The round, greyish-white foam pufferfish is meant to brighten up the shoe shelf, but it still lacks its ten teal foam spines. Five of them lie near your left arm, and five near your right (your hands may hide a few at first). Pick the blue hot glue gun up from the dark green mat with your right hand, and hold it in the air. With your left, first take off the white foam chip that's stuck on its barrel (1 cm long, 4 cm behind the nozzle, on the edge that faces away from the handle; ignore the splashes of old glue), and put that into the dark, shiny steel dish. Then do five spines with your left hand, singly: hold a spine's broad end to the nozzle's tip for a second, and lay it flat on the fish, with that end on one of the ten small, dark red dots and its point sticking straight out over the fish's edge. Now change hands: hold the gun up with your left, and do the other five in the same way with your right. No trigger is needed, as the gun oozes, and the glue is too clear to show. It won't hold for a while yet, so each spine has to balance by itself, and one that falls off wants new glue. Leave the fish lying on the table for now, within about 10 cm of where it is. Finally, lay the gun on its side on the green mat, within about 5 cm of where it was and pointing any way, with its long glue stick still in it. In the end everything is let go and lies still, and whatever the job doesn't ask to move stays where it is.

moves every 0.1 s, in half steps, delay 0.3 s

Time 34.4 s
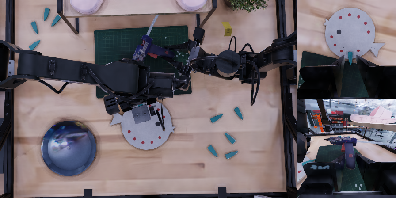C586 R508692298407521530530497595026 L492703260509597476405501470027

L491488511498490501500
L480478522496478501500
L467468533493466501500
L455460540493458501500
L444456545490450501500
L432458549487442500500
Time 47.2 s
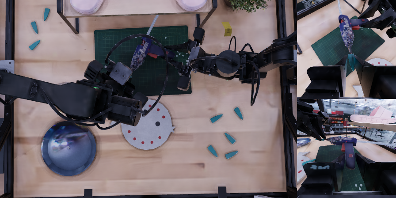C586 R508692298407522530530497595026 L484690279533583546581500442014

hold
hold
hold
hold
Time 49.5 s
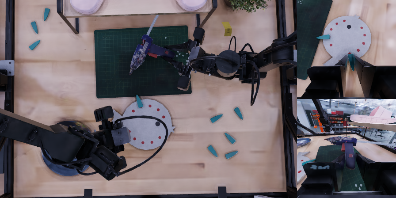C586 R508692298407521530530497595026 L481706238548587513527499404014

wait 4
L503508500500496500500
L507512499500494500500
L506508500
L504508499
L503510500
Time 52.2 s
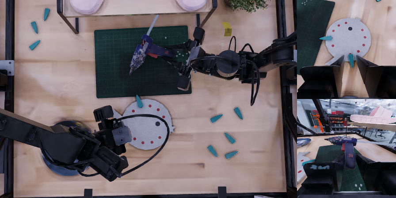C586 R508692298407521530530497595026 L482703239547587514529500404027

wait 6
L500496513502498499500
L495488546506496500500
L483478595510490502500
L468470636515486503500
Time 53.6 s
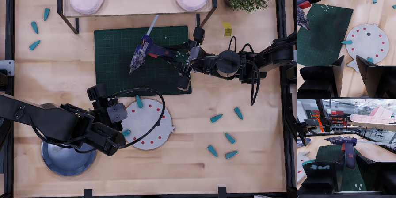C586 R508692298407521530530497595026 L478697259545586524536507407027

L344500657521476519500
L334512629520476520500
L334524598517478520500
L345530570514480520500
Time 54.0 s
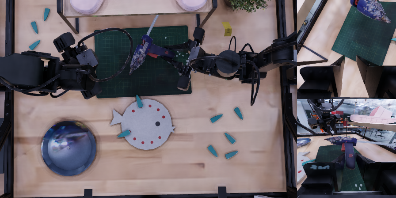C586 R508692298407521530530497595026 L455693295534584542548523415027

L363536545511482519500
L387534527507484518500
L418528514506488513500
L451518507504492507500
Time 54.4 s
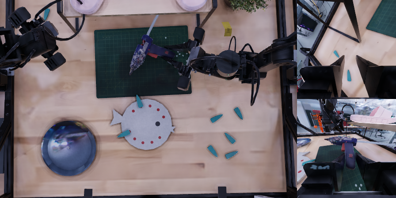C586 R508692298407521530530497595026 L423697314516582555555538426027

L480508501
L496502501
hold
hold
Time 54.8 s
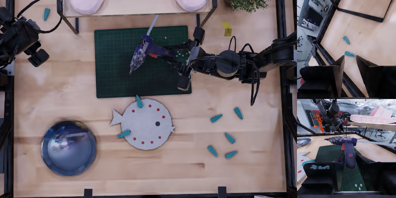C586 R508692298407521530530497595026 L409701317506581558557545431027

hold
hold
L505502503496494495500
L515510518487480482500
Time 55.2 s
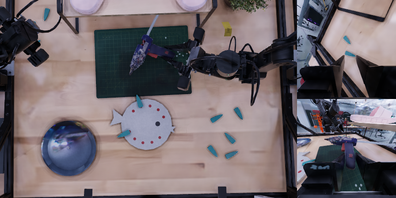C586 R508692298407521530530497595026 L409701317506581558557545432027

L529518541479462466500
L536522564474450451500
L530520579479448447500
L517518577484454453500
L509512555491470471500
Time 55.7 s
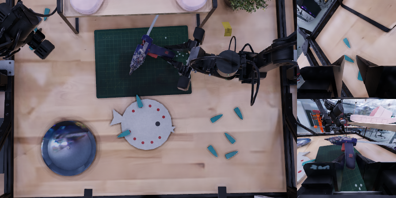C586 R508692298407521530530497595026 L413704322509586551575528440027

L502506524495488488500
L500502506
hold
hold
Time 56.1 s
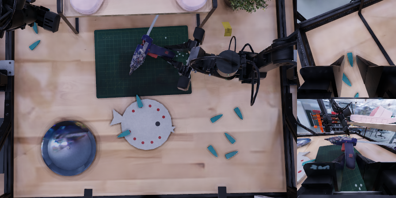C586 R508692298407521530530497595026 L416707334519587546593500462027

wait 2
L502508499
L503516500
L500520500
L500518500
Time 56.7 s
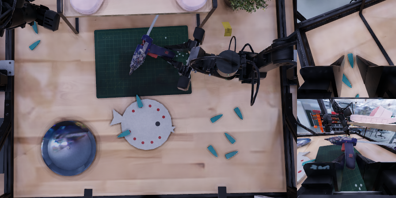C586 R508692298407521530530497595026 L416708335519587546593500463027

L500516500
L500510500500500500483
L499504498500500500483
L499502496500500500489
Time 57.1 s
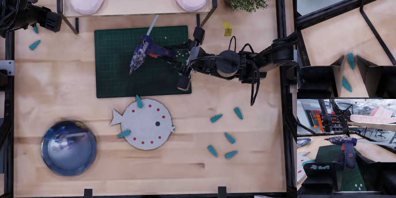C586 R508692298407521530530497595026 L417711335519587546593500462027

L498504494498502501495
L499504496
L497504497
L500490497500500500505
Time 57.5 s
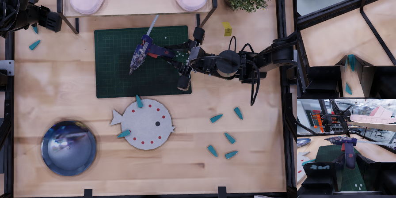C586 R508692298407521530530497595026 L417711335519586547593500462014

L499478498
L500468500
L500466503
L501476502
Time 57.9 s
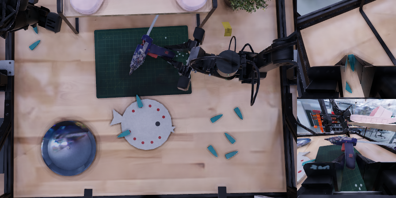C586 R508692298407521530530497595026 L416710334519587546592500462014

L501488502
L501494502
hold
hold
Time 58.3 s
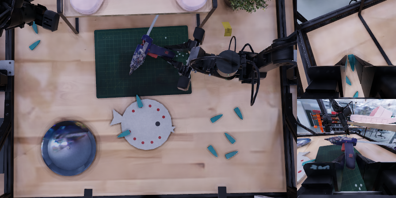C586 R508692298407521530530497595026 L416706334519587546592500462014

hold
L500498494500502503500
L499496477499510511500
L495492454500520521500
L484488435502530530500
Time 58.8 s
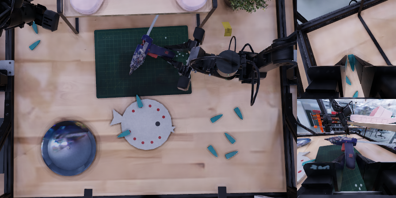C586 R508692298407521530530497595026 L416705334519587546592500462014

L475486427505536537500
L465486427506540542500
L460484440509540539500
L457486452508536535500
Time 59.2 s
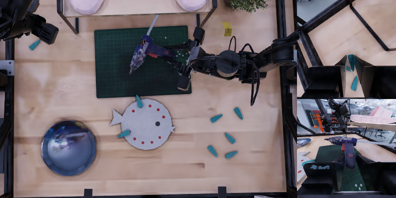C586 R508692298407521530530497595026 L414704324512589544584514448014

L465486467508528528500
L476490481507518518500
L489496493504508507500
hold
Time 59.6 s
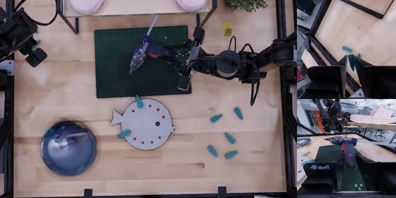C586 R508692298407521530530497595026 L407701313501588547561536429014

hold
hold
hold
L507494502500500497500
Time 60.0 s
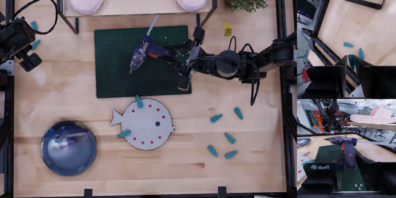C586 R508692298407521530530497595026 L404700311499587549555541427014

L524486503500498494500
L551470504501494489500
L576460504503492485500
L601452502503490479500
L621454492501490476500
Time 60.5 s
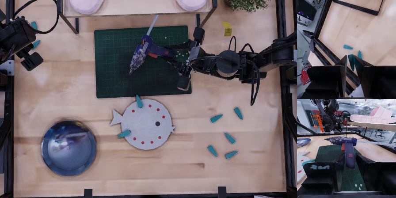C586 R508692298407521530530497595026 L408697312502587549557540428014

L639454479498490473500
L652462464498490473500
L658474446497488471500
L657486428494488471500
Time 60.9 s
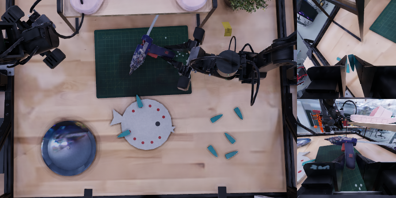C586 R508692298407521530530497595026 L429689311510586550566532432014

L649496414491490471500
L633506407491492474500
L613512408492492478500
L588516415492492481500
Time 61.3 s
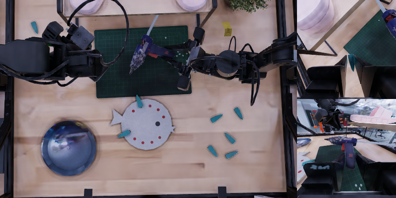C586 R508692298407521530530497595026 L460685299522584549576517437014

L564516433493494485500
L536510459495496491500
L516504484
L503500497
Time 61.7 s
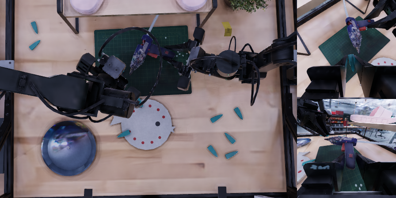C586 R508692298407521530530497595026 L480689281532583546580502441014

hold
hold
hold
L503500503
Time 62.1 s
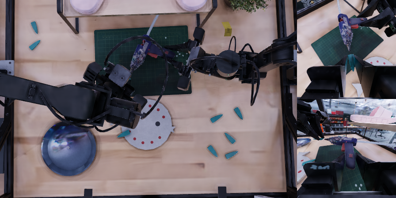C586 R508692298407521530530497595026 L483690277533583545581499441014

L504500507
L505500509
L504500507
L504500507
L504500507
L503500503
L501500502
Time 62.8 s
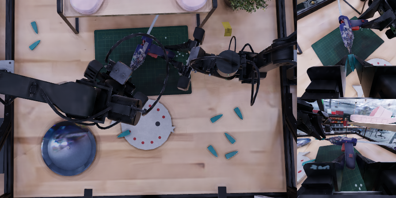C586 R508692298407522530530497595026 L484690279533583545581499442014

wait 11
L509508474498504501500
L525528403495512504500
L533552321491522505500
L519570277491524505500
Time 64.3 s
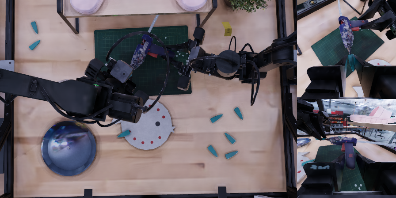C586 R508692298407521530530497595026 L484690280533583545581499442014

L496572287492522506500
L483552352495514504500
L488524439497506503500
L498504491
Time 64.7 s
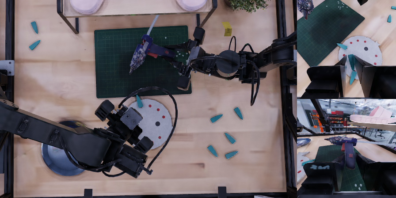C586 R508692298407521530530497595026 L489701245536586536572499431014

hold
hold
hold
hold
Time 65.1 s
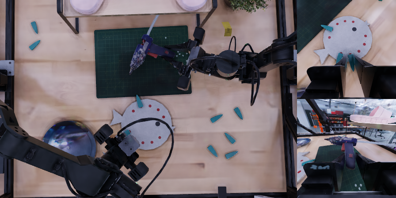C586 R508692298407521530530497595026 L487706232536587534569499428014

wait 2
L503508500500498500500
L504514502
L503520500500496500500
L501518502
L501508502
L501502502500500500514
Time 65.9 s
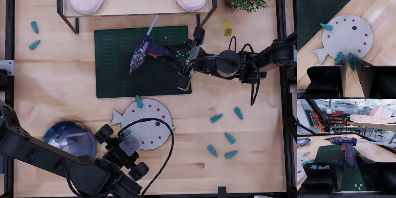C586 R508692298407521530530497595026 L487707232536587534570499428014

L500500500500500500509
L498502501501500502505
hold
hold
